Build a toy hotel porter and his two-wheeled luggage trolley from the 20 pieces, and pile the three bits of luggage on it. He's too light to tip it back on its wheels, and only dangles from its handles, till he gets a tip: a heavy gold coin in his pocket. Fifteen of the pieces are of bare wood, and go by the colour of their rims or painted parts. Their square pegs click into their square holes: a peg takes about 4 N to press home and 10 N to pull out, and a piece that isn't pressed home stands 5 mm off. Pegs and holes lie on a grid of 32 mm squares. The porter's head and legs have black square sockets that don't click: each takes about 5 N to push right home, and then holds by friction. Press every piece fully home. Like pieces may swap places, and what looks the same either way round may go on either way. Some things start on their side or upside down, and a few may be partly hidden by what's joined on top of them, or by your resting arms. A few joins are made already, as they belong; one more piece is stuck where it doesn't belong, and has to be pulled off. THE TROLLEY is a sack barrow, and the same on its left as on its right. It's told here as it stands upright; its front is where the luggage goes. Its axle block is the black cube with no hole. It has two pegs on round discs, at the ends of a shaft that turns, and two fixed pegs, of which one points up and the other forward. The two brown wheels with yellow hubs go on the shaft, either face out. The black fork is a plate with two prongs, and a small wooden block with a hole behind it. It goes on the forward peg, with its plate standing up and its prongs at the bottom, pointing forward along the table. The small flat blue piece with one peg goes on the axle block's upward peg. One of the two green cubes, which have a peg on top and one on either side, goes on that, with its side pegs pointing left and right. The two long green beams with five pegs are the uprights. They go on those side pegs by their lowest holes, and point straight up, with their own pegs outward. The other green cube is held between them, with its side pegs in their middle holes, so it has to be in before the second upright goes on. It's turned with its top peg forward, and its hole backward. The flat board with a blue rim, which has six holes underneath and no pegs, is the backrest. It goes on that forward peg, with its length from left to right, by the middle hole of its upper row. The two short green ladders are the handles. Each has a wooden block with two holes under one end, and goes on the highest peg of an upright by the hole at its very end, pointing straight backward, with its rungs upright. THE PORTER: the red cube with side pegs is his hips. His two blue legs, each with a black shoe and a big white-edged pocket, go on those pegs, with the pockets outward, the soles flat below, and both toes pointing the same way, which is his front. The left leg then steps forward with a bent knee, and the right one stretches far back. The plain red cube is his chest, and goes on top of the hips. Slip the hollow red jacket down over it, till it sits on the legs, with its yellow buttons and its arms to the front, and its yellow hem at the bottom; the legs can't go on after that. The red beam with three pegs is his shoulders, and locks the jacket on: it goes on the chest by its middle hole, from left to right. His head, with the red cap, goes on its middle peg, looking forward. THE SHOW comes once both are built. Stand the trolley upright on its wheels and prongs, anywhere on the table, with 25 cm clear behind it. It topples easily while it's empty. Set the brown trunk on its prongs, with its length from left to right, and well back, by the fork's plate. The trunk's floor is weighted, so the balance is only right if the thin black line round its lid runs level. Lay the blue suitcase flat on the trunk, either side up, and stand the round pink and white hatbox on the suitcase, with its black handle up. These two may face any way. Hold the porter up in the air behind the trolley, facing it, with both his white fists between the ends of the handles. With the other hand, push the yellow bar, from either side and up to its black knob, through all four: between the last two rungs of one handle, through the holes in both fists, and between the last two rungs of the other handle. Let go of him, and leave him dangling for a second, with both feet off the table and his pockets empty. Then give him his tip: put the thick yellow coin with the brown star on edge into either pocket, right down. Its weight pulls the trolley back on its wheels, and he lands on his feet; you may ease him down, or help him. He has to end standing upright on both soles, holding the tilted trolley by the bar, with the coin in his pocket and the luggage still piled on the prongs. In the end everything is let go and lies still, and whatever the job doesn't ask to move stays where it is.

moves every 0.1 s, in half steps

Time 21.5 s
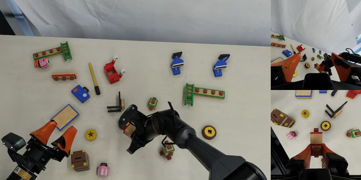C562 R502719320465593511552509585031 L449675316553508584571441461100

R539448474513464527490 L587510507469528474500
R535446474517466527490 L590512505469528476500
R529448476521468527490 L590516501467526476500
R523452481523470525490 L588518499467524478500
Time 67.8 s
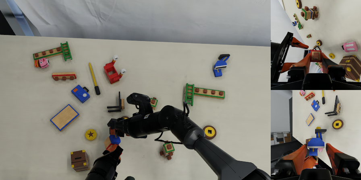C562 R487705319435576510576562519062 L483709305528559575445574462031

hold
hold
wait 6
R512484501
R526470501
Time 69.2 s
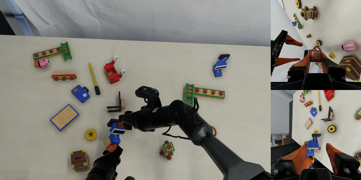C562 R493702325437576516578560519063 L483709305528559575445574462031

R540502572514502491500
R544508582516504491500
R533504558512502493500
R535504558512502493505
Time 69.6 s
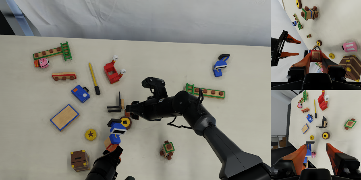C562 R499704335440577521580556521064 L483709305528559575445574462031

R542504568514504491505
R552506581517504489500
R541504562514504491500
R543504562514504491500
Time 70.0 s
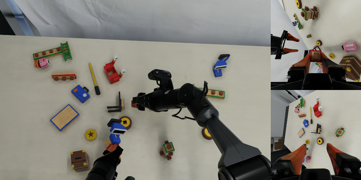C562 R505706344444579526583551523067 L483708305528559575445574462031

R550504565516504491500
R558506577517506489500
R547504560514504491500
R549504557514504491500
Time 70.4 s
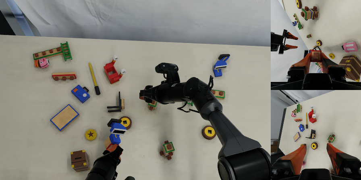C562 R512708353448579532585546525067 L483708305528559575445574462031

R555506561513504489500
R566506571515506487500
R553502555512506491500
R555504553511504489500
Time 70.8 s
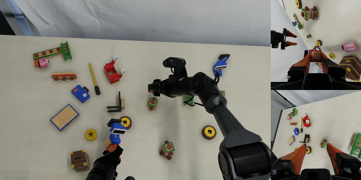C562 R520710361452580537588541525067 L483708305528559575445574462031

R561506557513504489500
R572508564515504487500
R557504551511504489500
R561504549511504489500
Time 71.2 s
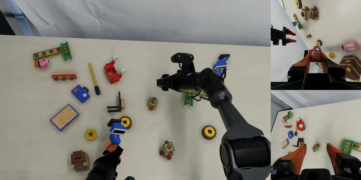C562 R529713368457580542590535526067 L483708305528559575445574462031

R567504551511504487500
R579508556513506485500
R560504545511504489500
R562504543511504489500
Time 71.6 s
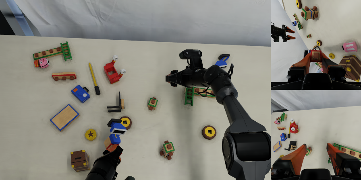C562 R538715374462580546592529525067 L483708305528559575445574462031

R568506544511504487500
R583508550511506485500
R566502541509504489500
R568504536509504487500
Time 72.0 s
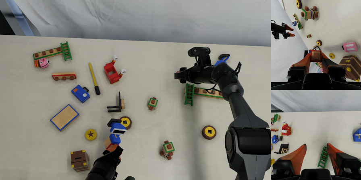C562 R548718380467581549594523525067 L483708305528559575445574462031

R574506538509504487500
R586510541511504485500
R570504532509504487500
R572504530509504487500
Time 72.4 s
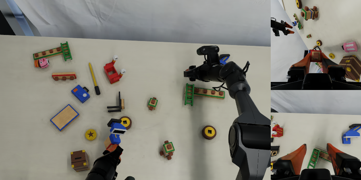C562 R558721384473581553596517524067 L483708305528559575445574462031

R576506532509504485500
R590508535509504483500
R572504528507504488500
R573504524507504486500
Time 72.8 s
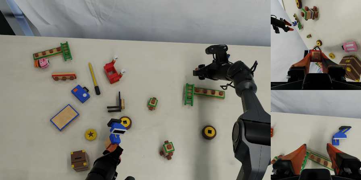C562 R569723388478581555597510523067 L483708305528559575445574462031

R579506524507504486500
R588508527509504483500
R575504522507504488500
R567502518507504488500
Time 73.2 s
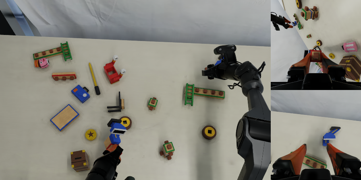C562 R579726390484581557597504522067 L483708305528559575445574462031

R559500515505504490500
R555500515505504490500
R551500513505504490500
R547498512505502490500
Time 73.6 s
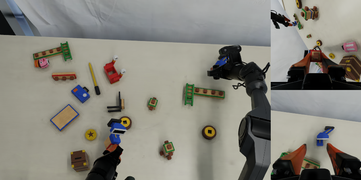C562 R586728391487581558598500521067 L483708305528559575445574462031

R537494510506502492500
R529496512504502494500
R525498517504502496500
R523500517504502496500
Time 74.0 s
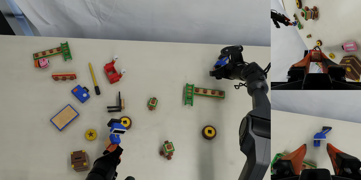C562 R588729392489580558598498521067 L483708305528559575445574462031

R523502517
R521502515
R519498513
R517494509
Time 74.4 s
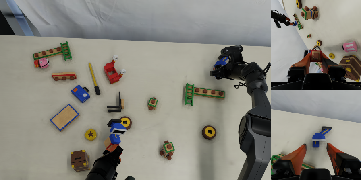C562 R589731394489581558598498521067 L483708305528559575445574462031

R516490507
R516488507
R516488507504502496500
R514490505
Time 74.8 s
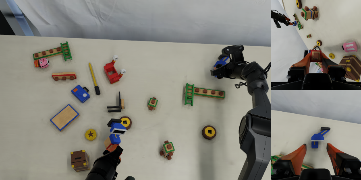C562 R590731394490580559598497521067 L483708305528559575445574462031

R508494504
R504498502
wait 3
R496510506
R495520512502500500500
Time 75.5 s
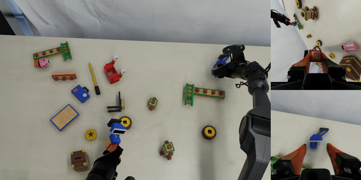C562 R591731395491580560598495521067 L483708305528559575445574462031

R495528518
R491528521
R489524519
R489516517
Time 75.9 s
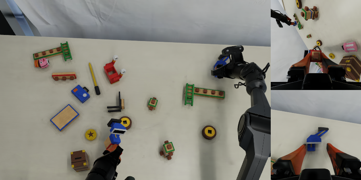C562 R592735397492580560598495520067 L483708305528559575445574462031

R487508511
R487508511
R485510513
R485514515
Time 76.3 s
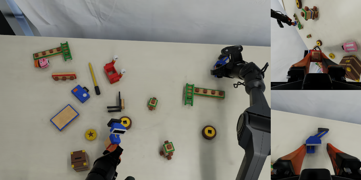C562 R592737399492579560598494520067 L483708305528559575445574462031

R485510511
R486508507
R488506507
R488504505
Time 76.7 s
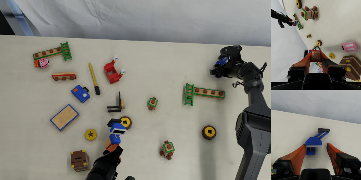C562 R592738400492579560598495520067 L483708305528559575445574462031

R488502503
R486502503500498500460
R486500503500498500460
R488502501500498500460
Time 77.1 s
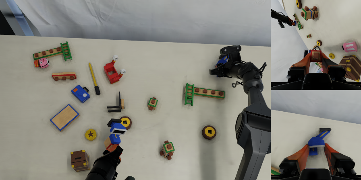C562 R592738400492579561598495520049 L483708305528559575445574462031

R490502501500498500460
R494500500500500500460
R498502500500500500460
R498502498
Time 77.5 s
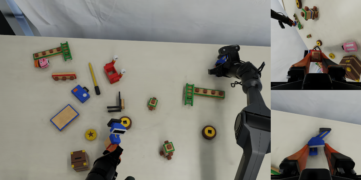C562 R591738400492579561598495520049 L483708305528559575445574462031

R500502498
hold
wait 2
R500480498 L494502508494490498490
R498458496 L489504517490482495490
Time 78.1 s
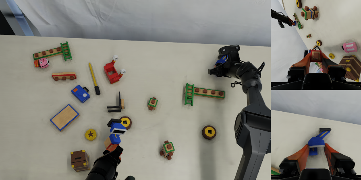C562 R591738400492579561598495520049 L483709305527560575446574460031

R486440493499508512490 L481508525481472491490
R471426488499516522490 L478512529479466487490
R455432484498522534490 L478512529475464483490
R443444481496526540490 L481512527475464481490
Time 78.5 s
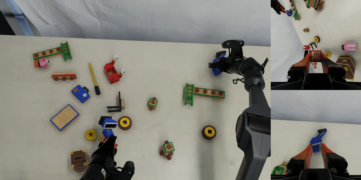C562 R587728399490578562599505510021 L479710311516567573461572443031

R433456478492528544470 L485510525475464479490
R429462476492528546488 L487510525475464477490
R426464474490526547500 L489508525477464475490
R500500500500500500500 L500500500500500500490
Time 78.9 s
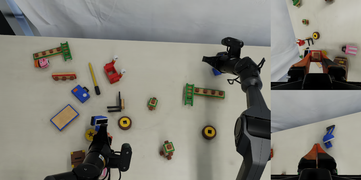C562 R577723396483577562596526494000 L475710315507573567481567429031

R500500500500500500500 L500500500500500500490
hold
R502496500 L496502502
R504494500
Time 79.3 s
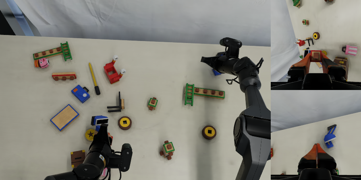C562 R577723396483577561597525495000 L476710315508573568480568429031

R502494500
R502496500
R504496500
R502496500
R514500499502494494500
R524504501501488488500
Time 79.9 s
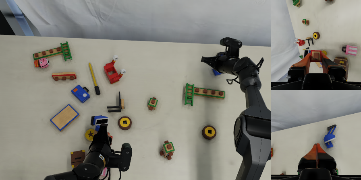C562 R577723396483577561597524497000 L476710315508573568481568429031

R536510500503480480500
R542514500503472474500
R544522498500466470540
R542526496498466470540
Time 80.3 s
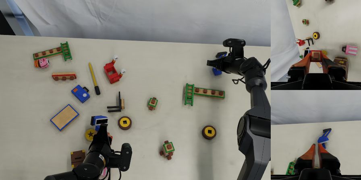C562 R584724397485577562599512510020 L476710315508573568481568429031

R530522496499474478540
R526520495499476482537
R524518495499478484524
R522516497499478484510
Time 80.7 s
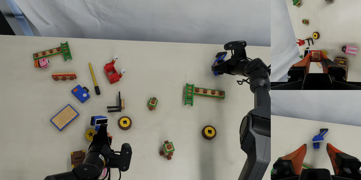C562 R589726396486578561598501522066 L475710315508573568480568429031

R516512497497484488500
R506514502498488492500
R502518506498490494500
R500524508498492496500
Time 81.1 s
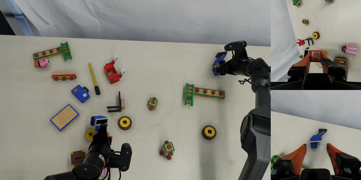C562 R591727397486578560596497526067 L475710315508573568480568429031

R498526508496492496500
R498522504496492496500
R496514502498494498500
R496510500498494498500
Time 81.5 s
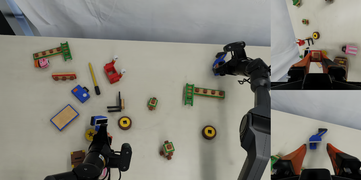C562 R591729398486579560596496528067 L475710315508573568480568429031

R496508500
R496508500
R496508500
R496506498
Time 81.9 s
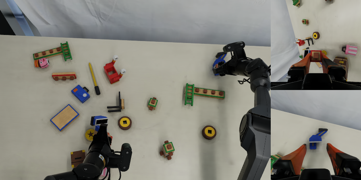C562 R591730398486579559596495529067 L475710315508573568480568429031

R496504498
hold
hold
hold
R496512506
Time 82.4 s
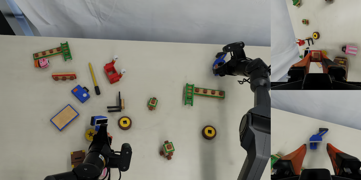C562 R591730398485579559595496530067 L475710315508573568480568429031

R495522514500498498500
R495528518
R495528518
R493522518
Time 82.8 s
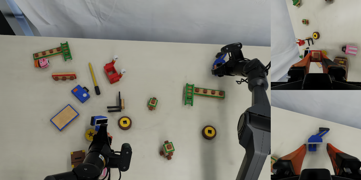C562 R591735400485580558595495531067 L475710315508573568480568429031

R493516516502500500500
R497508512
R497508510
R497508512
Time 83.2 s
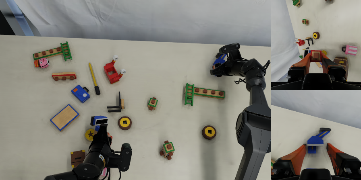C562 R590738401485580558595495532067 L475710315508573568480568429031

R495510514
R497506514
R497504510
R498502508
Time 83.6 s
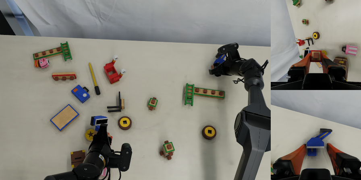C562 R590739403485580558595495532067 L475710315508573568480568429031

R498500506
R498500504
R498498504502502500460
R498498504502502500460
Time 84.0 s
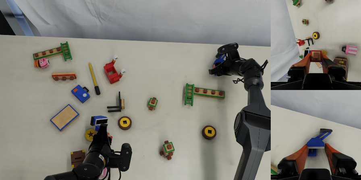C562 R590739403485580559595495532051 L475710315508573568480568429031

R498498504502502500460
R500498502502500500460
R500500502502500500460
R502500502500500500460
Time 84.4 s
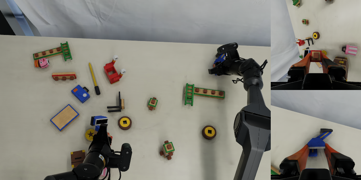C562 R590739403485579559595495532049 L475710315508573568480568429031

hold
hold
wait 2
R500478498 L496500508496492496490
R498458498 L491498515493484490490
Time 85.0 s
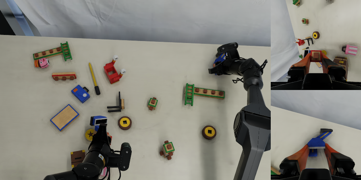C562 R590739403485579559595495531049 L475711316507574567483567428031

R476442497499506510490 L489496523489474487490
R454428500501512520490 L492494528487470481490
R454438500501510518490 L497494524491476484490
R436450497497512524490 L495496524491476484490
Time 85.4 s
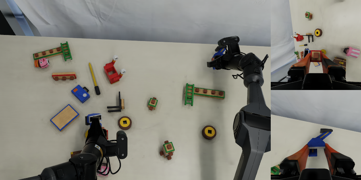C562 R585729405483578561597501526049 L472710320503577564499564423031

R423462492494514532490 L495496524489474483490
R429470490494514532490 L497498524489474485490
R423468490494516534490 L495498524489472483490
R419466488492518534490 L496496528489472481490
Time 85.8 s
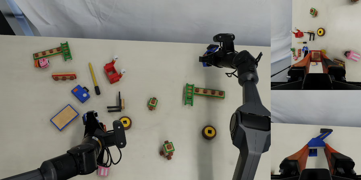C562 R574725404476576560597517517049 L470709324501580560516559421031

R431470488492514530490 L495496524491476482490
R427468486492514532490 L498494528491474480490
R421468482490516535490 L498494530491472478490
R435474483490514531490 L499496526491476482490
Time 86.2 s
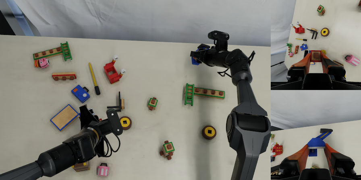C562 R563721403469574560594534506049 L468708328501583556534552422031

R431472482488514533490 L500494528491474480490
R423472478486514535490 L498490532491472476490
R437478477488512529490 L498492528493476480490
R429476476486512531490 L498490532495476478490
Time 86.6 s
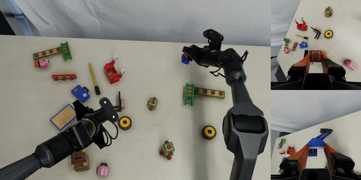C562 R552718401463572558587548496049 L466706332501585552550544426031

R422474472482514533490 L496488536495472476490
R441480475486512529490 L500490532495478480490
R434478471484512531490 L498486534495476476490
R426478466480512533490 L496484540495472474490
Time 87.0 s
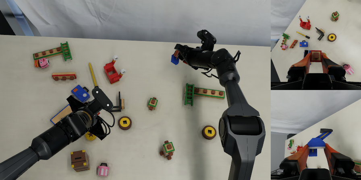C562 R542715398456571556578560485049 L464704337504587550565536433031

R442482473483510527490 L498486532497478480490
R438480469482512529490 L496482536497476478490
R428480462478512531490 L492480542497472472490
R418478456472516538490 L487474553496466466490
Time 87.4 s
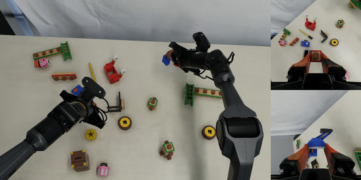C562 R532712394450569552566569471049 L461701343507587548578526443031

R411478453470516540490 L485470557498464466490
R413478449468516540490 L483466559500466466490
R417478446466516538490 L481464559500466464490
R421480446466516536490 L477462559502466466490
